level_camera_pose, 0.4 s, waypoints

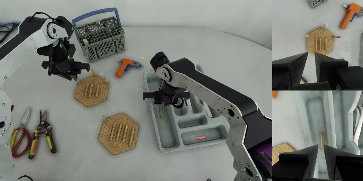R 107 566 243, -1 100 2, 100 1 2, 17. L -255 512 335, 0 100 0, 100 0 -6, 17. Camera 634, 0 88 48, 100 0 0
R527642311499600502600501502017 L436628334500600500600500494017

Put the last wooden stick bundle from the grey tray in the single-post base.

R527655310501600500600499502017
